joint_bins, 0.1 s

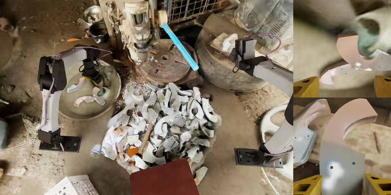R joints 18 111 80 -14 32 25, 509 -421 290, 74 -31 -60, -36 -93 4, 38. L joints -13 143 109 -70 -4 13, 403 421 109, -22 12 -97, -44 -90 -1, 56. Camera -81 0 1021, 39 7 -92, 7 -100 -4

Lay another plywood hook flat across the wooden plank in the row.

127 129 129 129 127 127 0 128 128 126 130 127 127 152
